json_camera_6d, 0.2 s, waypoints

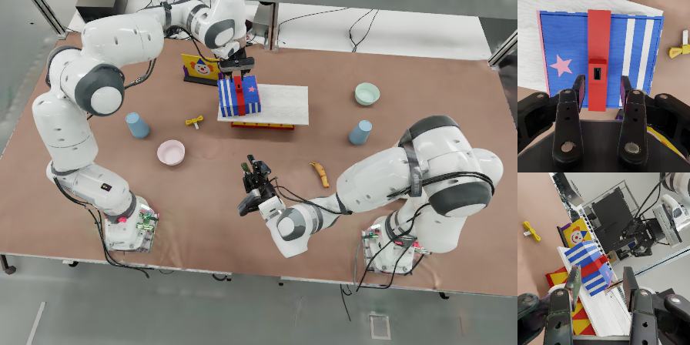R -37 -38 1010, -44 -82 36, 47 -55 -69, 40. L -90 -380 1165, -2 41 91, -98 17 -9, 36. Camera 1190, 2 -40 -92
{"right": {"position": [-0.037, -0.038, 1.010], "rotation": [-0.768, 0.136, -0.626, 0.467, -0.550, -0.692], "gripper": 0.040}, "left": {"position": [-0.090, -0.380, 1.165], "rotation": [0.190, 0.898, -0.397, -0.982, 0.168, -0.092], "gripper": 0.036}}

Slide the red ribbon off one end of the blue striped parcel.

{"right": {"position": [-0.037, -0.038, 1.010], "rotation": [-0.767, 0.139, -0.626, 0.465, -0.551, -0.693], "gripper": 0.040}, "left": {"position": [-0.087, -0.376, 1.184], "rotation": [0.166, 0.906, -0.390, -0.986, 0.146, -0.080], "gripper": 0.036}}
